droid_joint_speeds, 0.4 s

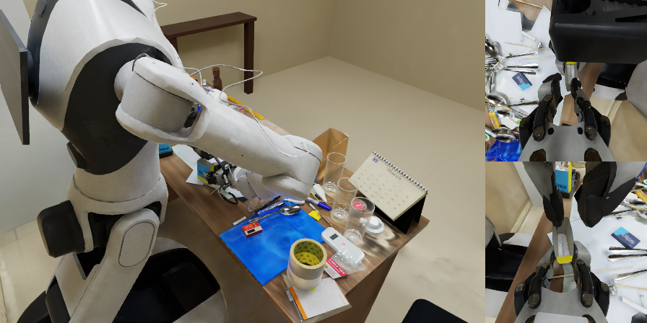R joints -25 -55 -27 -84 -54 -21 -23, 241 37 57, -16 91 -38, 99 17 0, 28. L joints -5 -50 40 -125 21 14 -27, 249 57 124, 11 -45 -88, -97 -23 0, 16. Camera -190 -734 784, 48 63 -61, 80 -60 0

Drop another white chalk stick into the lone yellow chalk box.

[0.00, 0.00, 0.00, 0.00, 0.00, 0.00, 0.00, 0.80, -0.19, -0.13, -0.01, 0.44, -0.04, -0.62, -0.10, 0.91]
